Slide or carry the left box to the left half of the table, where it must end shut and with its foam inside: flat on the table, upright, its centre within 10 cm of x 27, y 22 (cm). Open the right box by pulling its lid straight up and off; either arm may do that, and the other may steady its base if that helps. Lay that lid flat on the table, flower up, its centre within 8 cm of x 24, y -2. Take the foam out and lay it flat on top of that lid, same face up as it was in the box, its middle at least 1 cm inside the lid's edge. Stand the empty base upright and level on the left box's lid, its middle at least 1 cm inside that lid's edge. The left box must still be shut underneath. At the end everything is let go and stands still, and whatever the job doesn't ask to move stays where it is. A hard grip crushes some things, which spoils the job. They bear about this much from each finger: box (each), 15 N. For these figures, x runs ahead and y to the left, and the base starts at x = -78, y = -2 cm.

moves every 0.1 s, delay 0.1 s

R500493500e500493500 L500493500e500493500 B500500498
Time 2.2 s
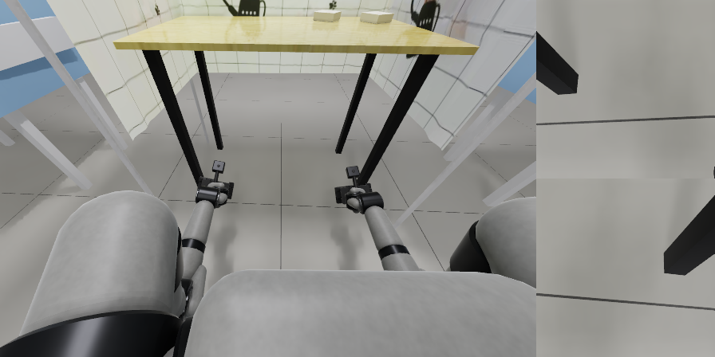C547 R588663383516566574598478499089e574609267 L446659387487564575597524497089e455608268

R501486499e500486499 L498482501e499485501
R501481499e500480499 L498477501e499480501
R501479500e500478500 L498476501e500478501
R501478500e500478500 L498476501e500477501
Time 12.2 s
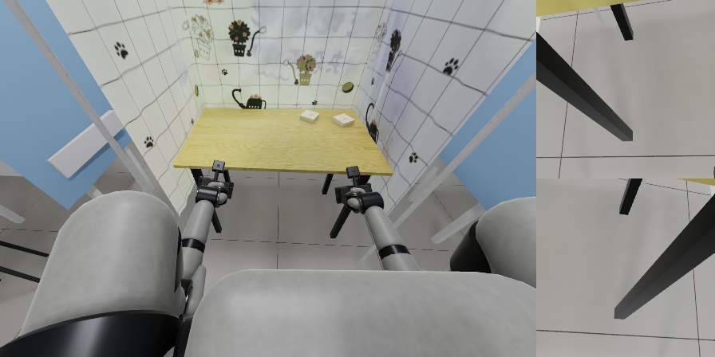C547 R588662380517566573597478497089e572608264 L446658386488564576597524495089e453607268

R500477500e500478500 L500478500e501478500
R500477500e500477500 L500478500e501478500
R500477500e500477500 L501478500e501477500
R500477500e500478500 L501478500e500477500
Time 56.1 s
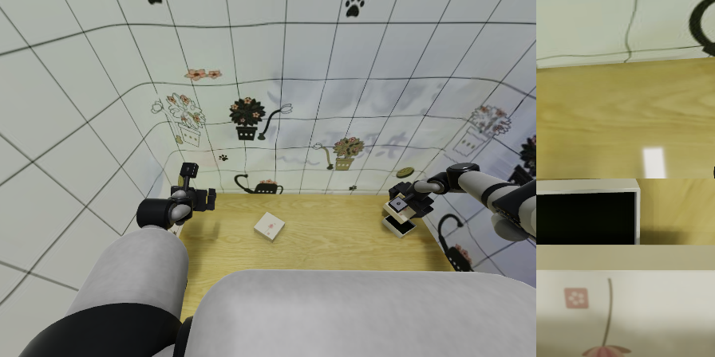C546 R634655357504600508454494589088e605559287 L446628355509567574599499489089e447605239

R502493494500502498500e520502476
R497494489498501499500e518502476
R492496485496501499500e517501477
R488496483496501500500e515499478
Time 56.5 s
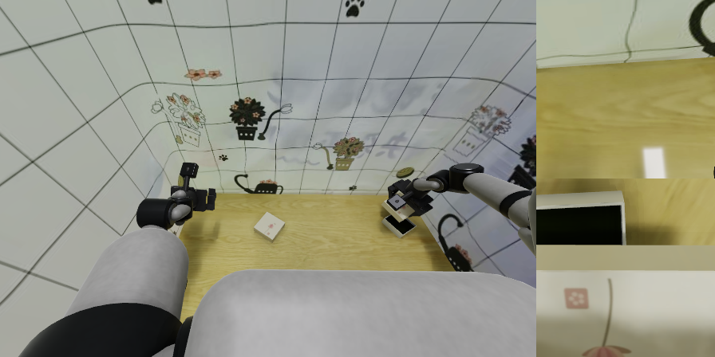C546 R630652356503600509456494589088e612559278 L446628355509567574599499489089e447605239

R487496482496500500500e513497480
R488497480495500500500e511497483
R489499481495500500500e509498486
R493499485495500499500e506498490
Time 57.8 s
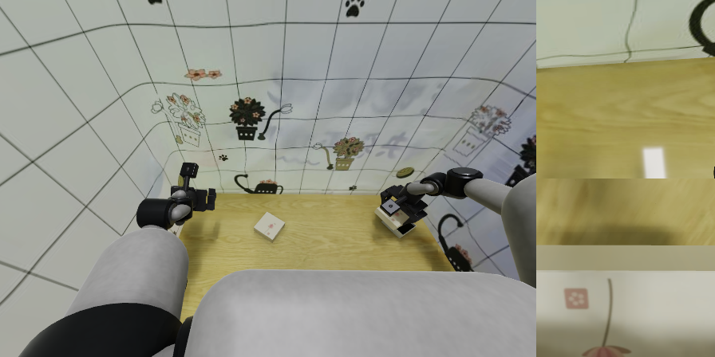C546 R619650347499600501455499589088e618557269 L446628355509567574599499489089e447605239

R502501500
R502501500
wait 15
R500502499
R489503497
R478504495
R458507490499500501500
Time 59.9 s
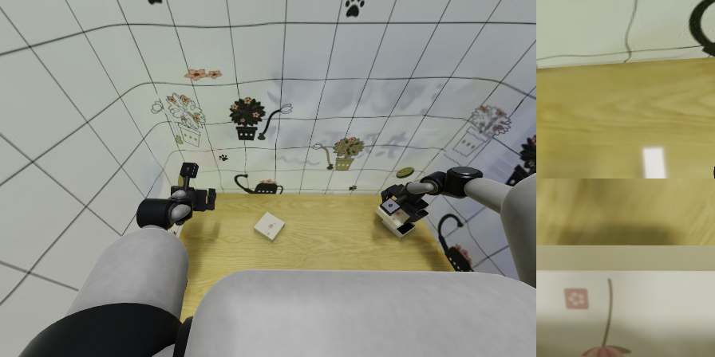C546 R618649347501600501456499590088e618557268 L446628355509567574599499489089e447605239

R447510485
R437510483499500501500
R435510483
R433509483500501501500
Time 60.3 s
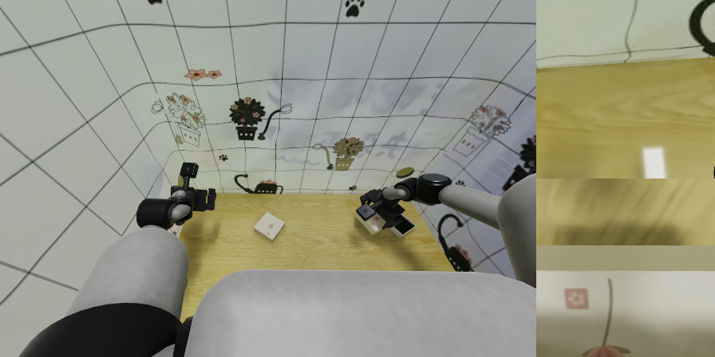C546 R597652343501600500457500590088e618558266 L446628355509567574599499489089e447605239

R432509484
R426509485
R426510485500500502500
R429509485
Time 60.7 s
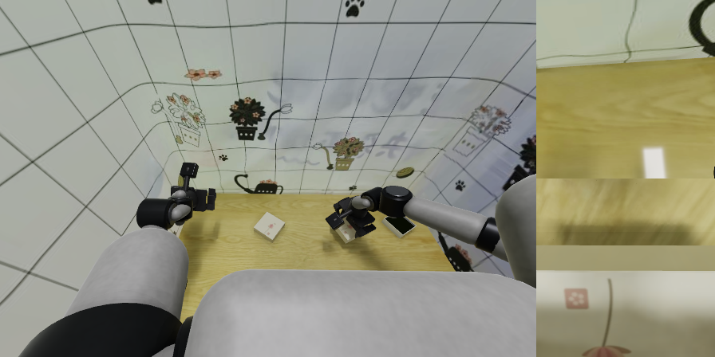C546 R572655337503600500459501591088e614565267 L446628355509567574599499489089e447605239

R429507486500500502500
R445507490
R459507494
R476513497
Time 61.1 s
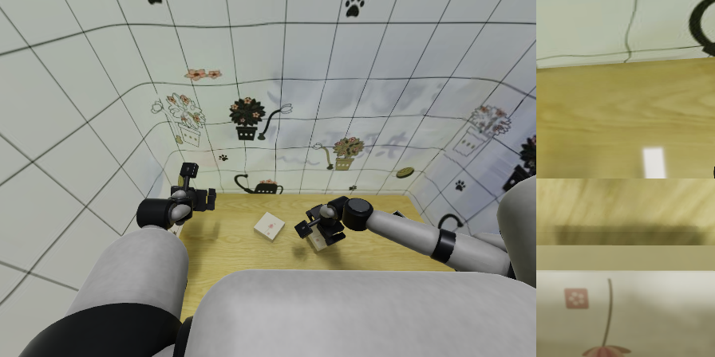C546 R549658332502600501459500591088e606576270 L446628355509567574599499489089e447605239

R485520497
R489523495
R491522497
R493516500
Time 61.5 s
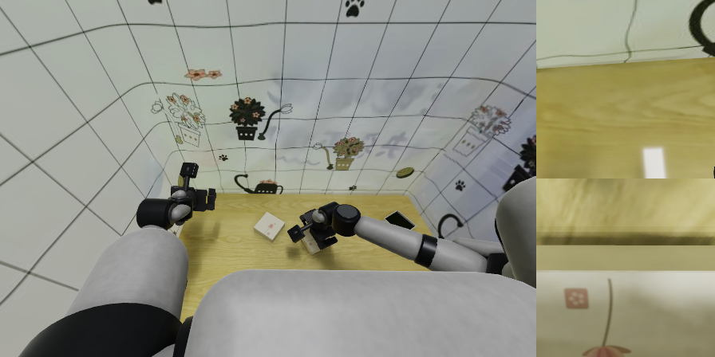C546 R546665331503600500460501592088e602581271 L446628355509567574599499489089e447605239

R493512500
R492507500
R494505499
R494504499
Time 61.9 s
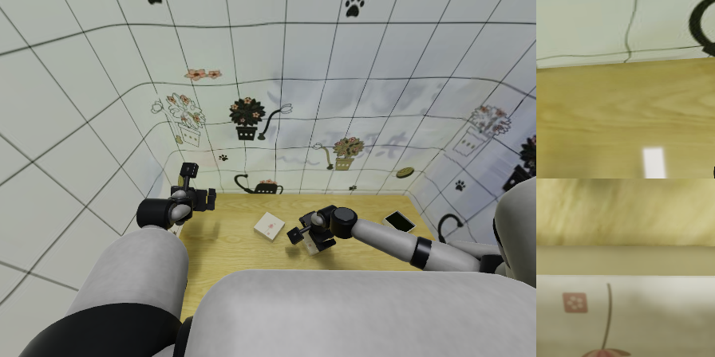C546 R545668331503600500460501592089e601582271 L446628355509567574599499489089e447605239

R494504498
R494504499
R494504499
R495504499
R495504499
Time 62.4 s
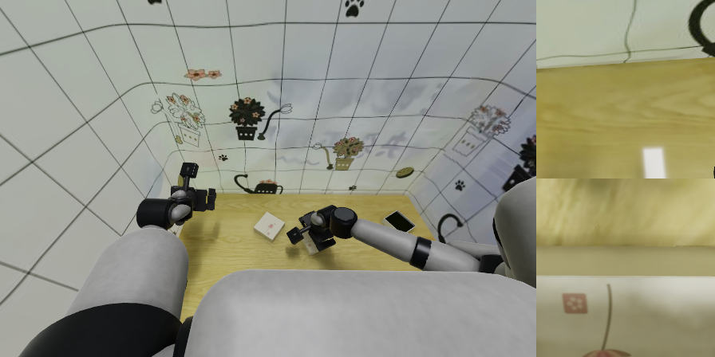C546 R545668331502600500460501592089e601582271 L446628355509567574599499489089e447605239

R496504499
R496503499
R496503499
R496503498
R496503498
R496503499
R497503499
R497503499
R497503499
R497503499
R497503499
R497503499
R497503499
R497503498
R497503498500500501514
R497502499
R497502499
hold
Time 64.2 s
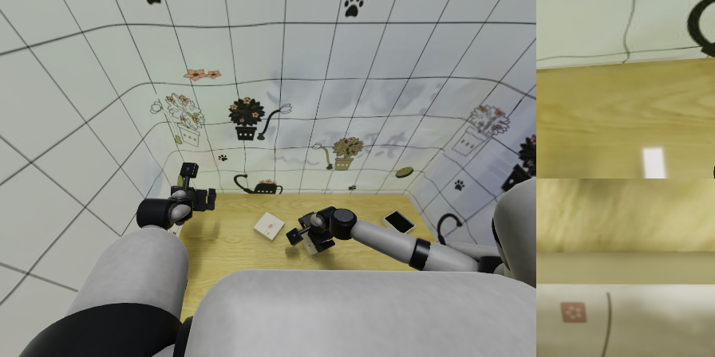C546 R544669331502600500460500592089e601583270 L446628355509567574599499489089e447605239

hold
R499494501
R499488500
R500484500
R505484500
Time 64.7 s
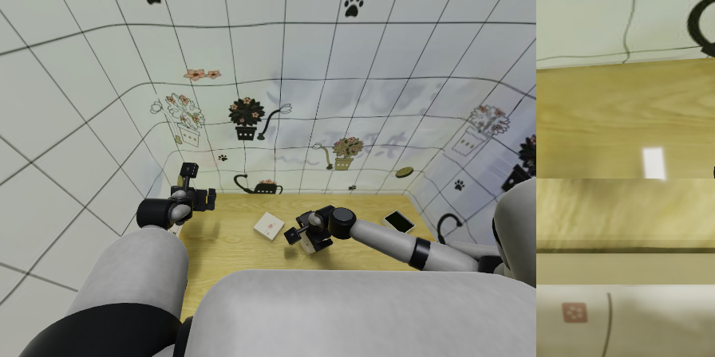C546 R542666331499600501459499591089e601582270 L446628355509567574599499489089e447605239

R508486500
R507487499
R509489499
R511491499
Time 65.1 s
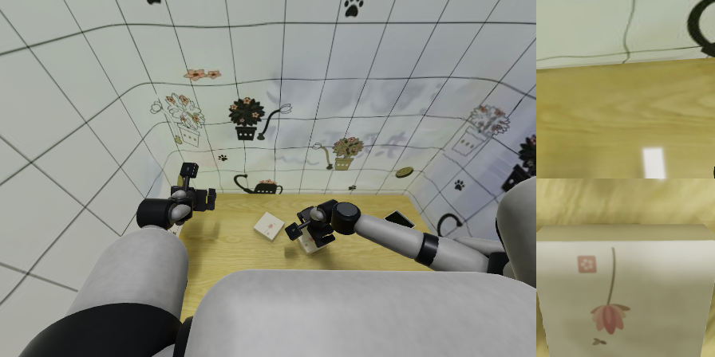C546 R542660332500600502458498591089e603579271 L446628355509567574599499489089e447605239

R522493502500501496500
R531494505501501495500
R549496509502500493500
R561499511503500492500
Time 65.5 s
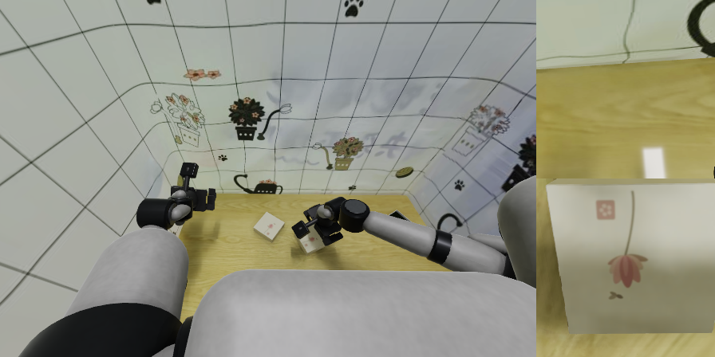C546 R551658332504600502459500591089e607575270 L446628355509567574599499489089e447605239

R569500513504500491500
R570500513504499491500
R572501512504499491500
R572500512504500491500
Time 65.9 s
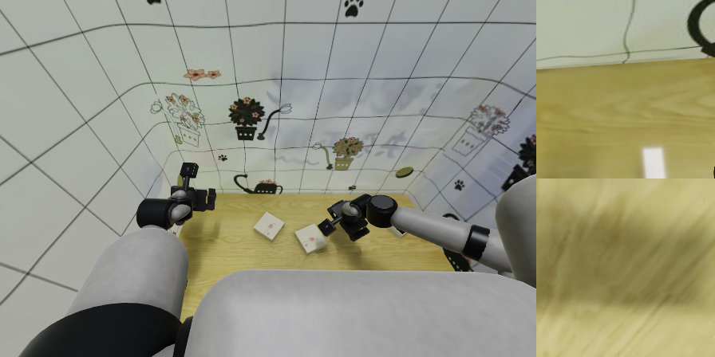C546 R575657337514599508457499590089e614566267 L446628355509567574599499489089e447605239

R572500512503500491500
R571499513504499491500
R570499513504499491500
R570499512504499491500
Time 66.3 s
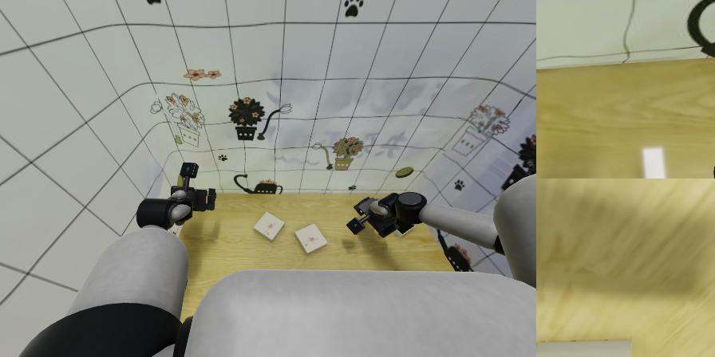C546 R603658341525596513455500589089e618559265 L446628355509567574599499489089e447605239

R563499511504500492500
R555499510503500492500
R538499507502499494500
R527499505502500497500
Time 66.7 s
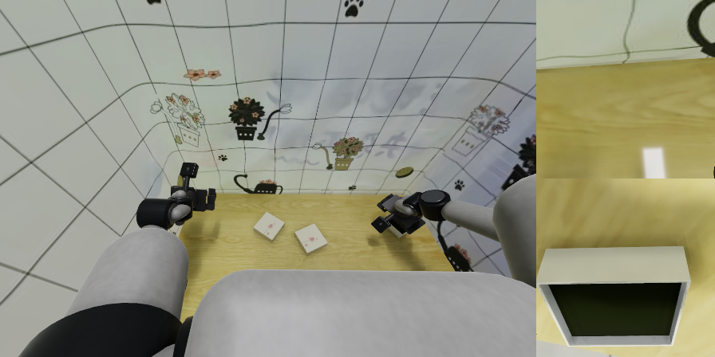C546 R627657345535592517455501589089e619557264 L446628355509567574599499489089e447605239

R512499503
R506499502
hold
hold
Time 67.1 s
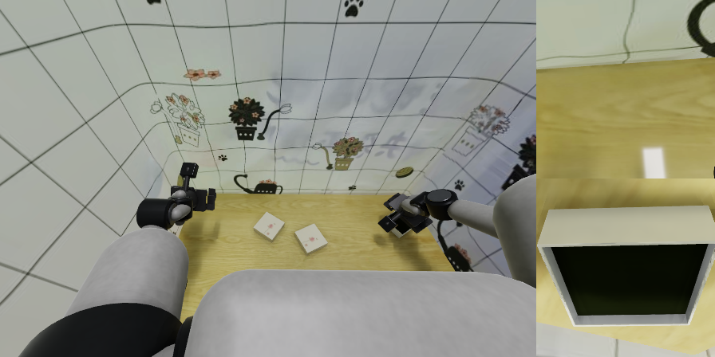C546 R631657346536591519455500589089e619557264 L446628355509567574599499489089e447605239

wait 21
R499504498502499501500
R498505497505499502500
R497507494505499503500
R499507493504499502500
R498508492504499503500
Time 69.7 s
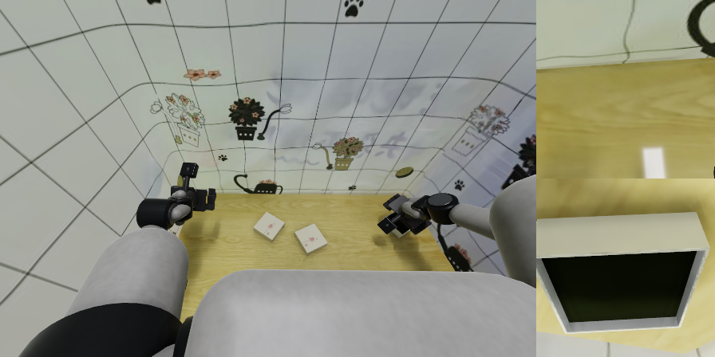C546 R630657346534591525453494588089e619557263 L446628355509567574599499489089e447605239

R497508493504499503500
R499509493503500502500
R499509494503500502500
R498508496502500502500
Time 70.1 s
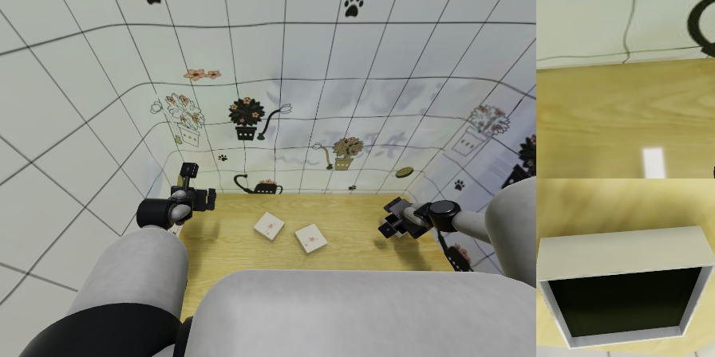C546 R629659345531590530452487587089e620557261 L446628355509567574599499489089e447605239

R499508496
R500509498
R500510498
R498510500
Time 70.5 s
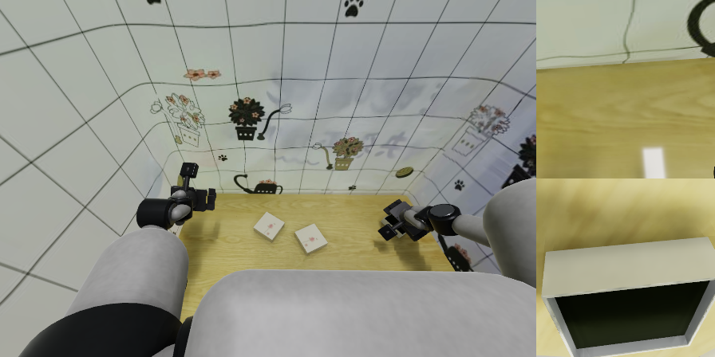C546 R630661344530590531452486587089e620558261 L446628355509567574599499489089e447605239

R494507504
R494504507
R495503507
R496503505
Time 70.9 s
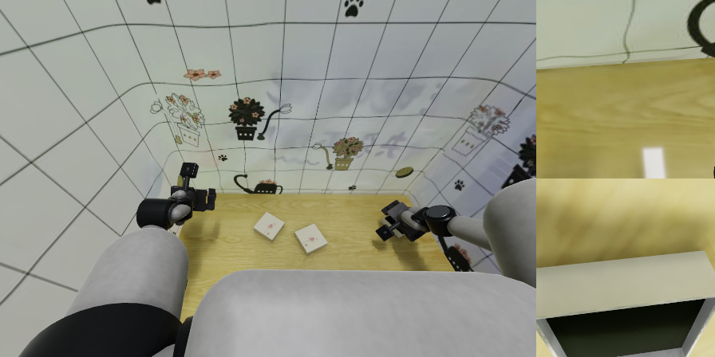C546 R629663345530590532452486587089e619560262 L446628355509567574599499489089e447605239

R497505503
R498508502
R498508501
R497509500
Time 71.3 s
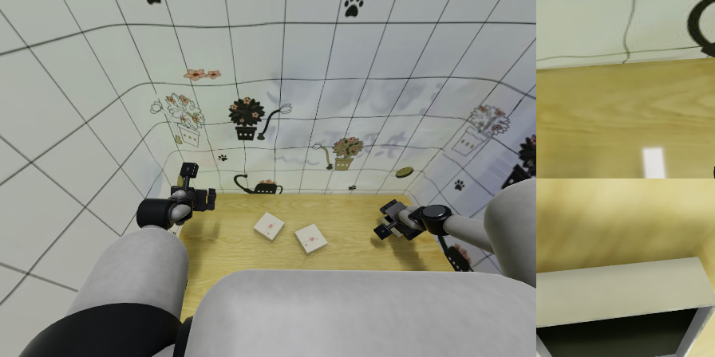C546 R628664347530590532452485587089e618562262 L446628355509567574599499489089e447605239

R498509500
R498508500
R497508500495501498500
R497509500491502496500
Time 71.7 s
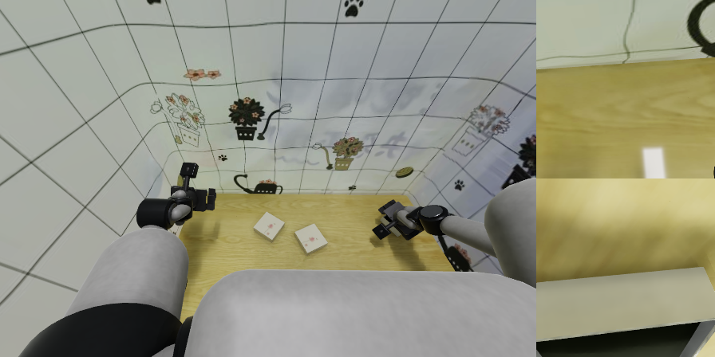C546 R628666347531590531453487587089e617564263 L446628355509567574599499489089e447605239

R495508502491502496500
R495506504492502496500
R497505502495501498495
R496503501498500500495
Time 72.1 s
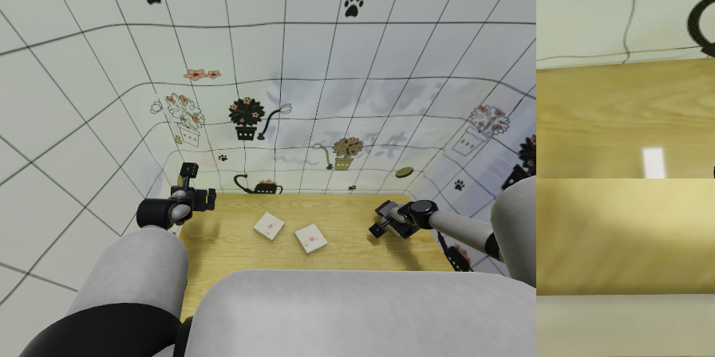C546 R628669347537591519455499589088e614567267 L446628355509567574599499489089e447605239

R498502499499500500494
R499502499
R499502499
R499502499
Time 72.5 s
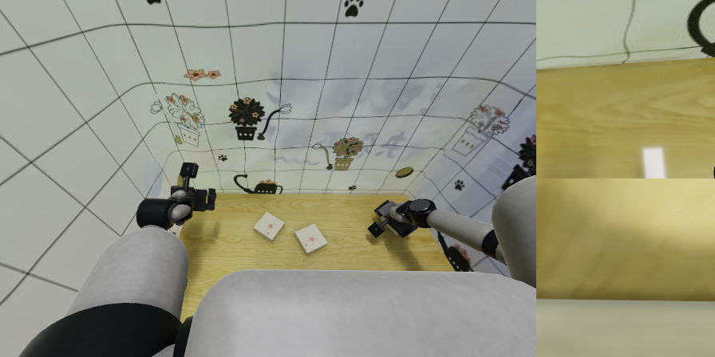C546 R627669348537591519455500589084e614568267 L446628355509567574599499489089e447605239

R499502499
R499503499
R499502500
R499502500
R500502499
R500502499
R500502499
R500502499
R500502499
R500502499
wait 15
R495495499501502500495
R491489498501504500509
R491489499500506502500
R499492499499507503500
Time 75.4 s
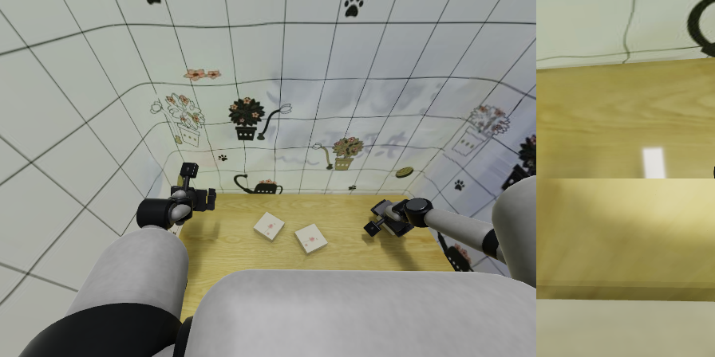C546 R622667347535592518456499590084e615567267 L446628355509567574599499489089e447605239

R497492498498511508500
R493489500498516512500
R485485500496520517500
R479483496495523521500
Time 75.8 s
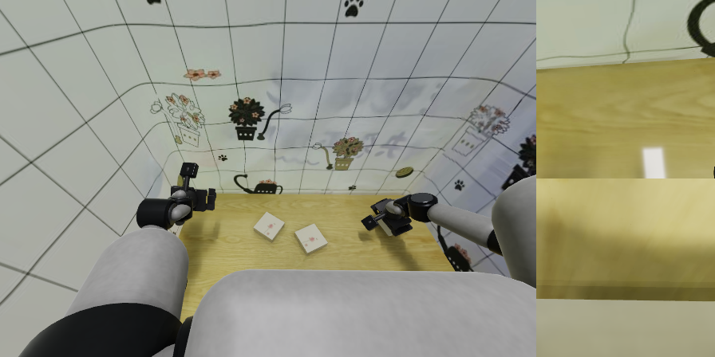C546 R618665345523597508473499596084e616565266 L446628355509567574599499489089e447605239

R477482496497524523500
R480485495499525523500
R481490491501524524500
R480493490504523525500
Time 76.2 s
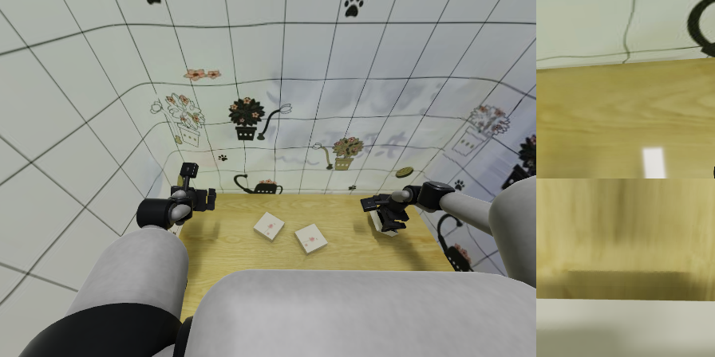C546 R606657344489599503507497600084e618561264 L446628355509567574599499489089e447605239

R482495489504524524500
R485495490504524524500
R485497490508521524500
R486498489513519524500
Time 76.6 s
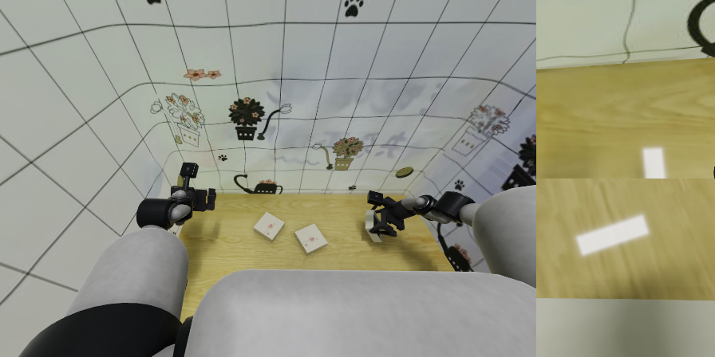C546 R596654341456588520540499592084e621559258 L446628355509567574599499489089e447605239

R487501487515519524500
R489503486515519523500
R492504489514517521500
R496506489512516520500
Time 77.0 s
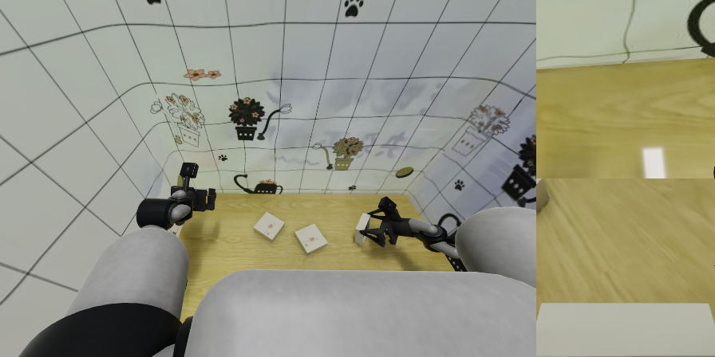C546 R589651338439560551562497578084e622561251 L446628355509567574599499489089e447605239

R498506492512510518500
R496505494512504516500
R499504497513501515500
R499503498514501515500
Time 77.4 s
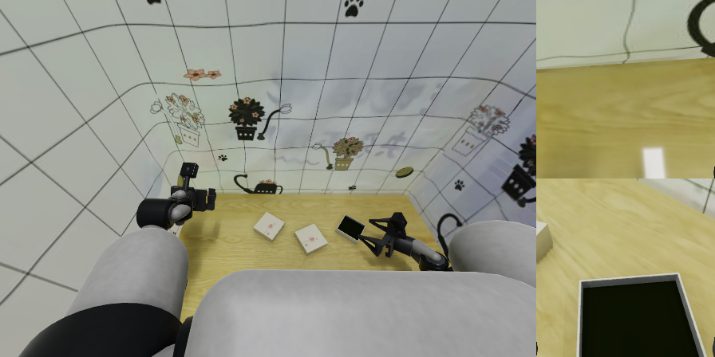C546 R588652335433534567570499571084e618573245 L446628355509567574599499489089e447605239

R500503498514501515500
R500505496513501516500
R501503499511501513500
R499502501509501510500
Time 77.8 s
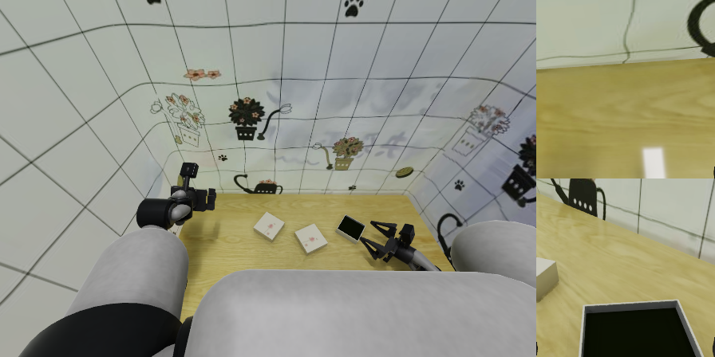C546 R589653333429507570571500571084e607589243 L446628355509567574599499489089e447605239

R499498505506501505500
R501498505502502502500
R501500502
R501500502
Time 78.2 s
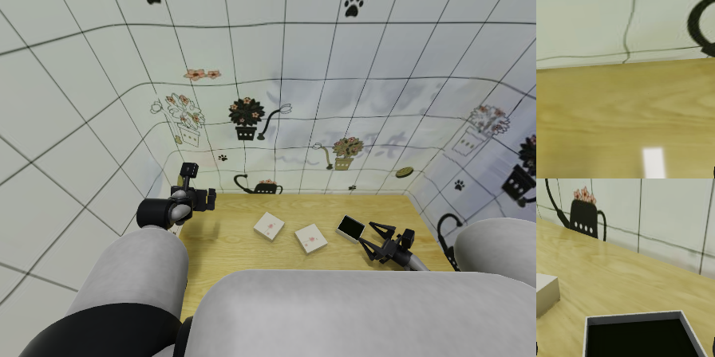C546 R588653333430497571571501570084e601595244 L446628355509567574599499489089e447605239

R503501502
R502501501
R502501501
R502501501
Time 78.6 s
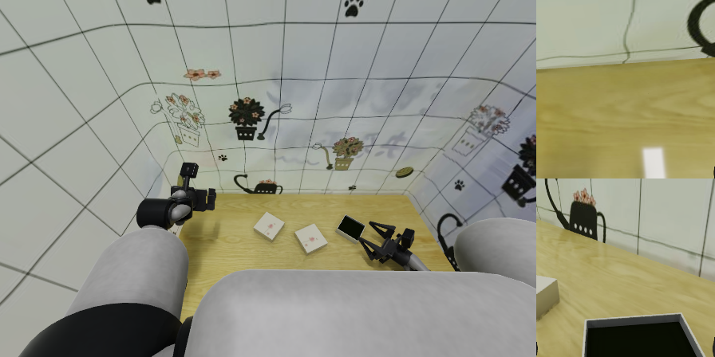C546 R588653333430497571571500570084e601595244 L446628355509567574599499489089e447605239

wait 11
R499502501497499496514
R498502502493499492506
R496504503488498486500
R497505503484499482500
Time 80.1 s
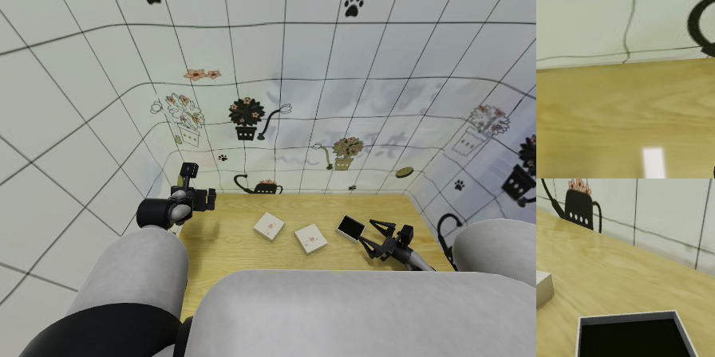C546 R588653335430506571572500570088e606589244 L446628355509567574599499489089e447605239

R498505502482498480500
R498504502483498479500
R499502505483498478500
R498501506483498479500
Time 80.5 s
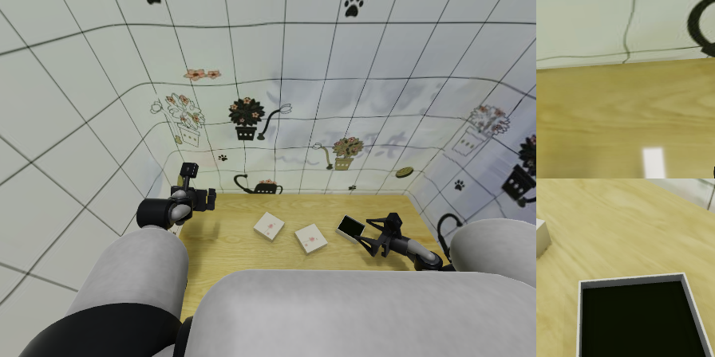C546 R586655336436542564571499571088e619571247 L446628355509567574599499489089e447605239

R498501506484498479500
R498501507484498480500
R497500507484498480500
R497499508485499480500
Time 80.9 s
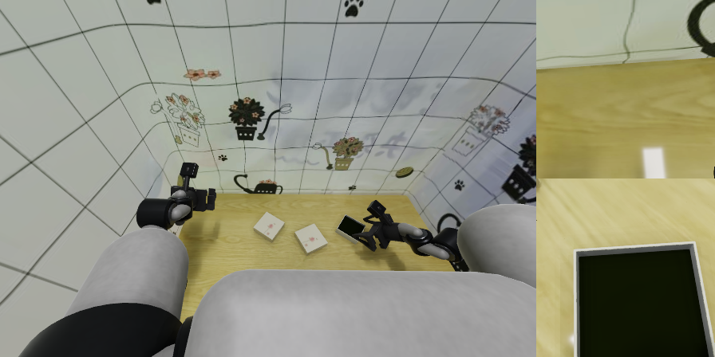C546 R586657337452574547568499573088e622560253 L446628355509567574599499489089e447605239

R494499509485499481500
R489499510485499482500
R487499510484498482500
R486498511485497483500
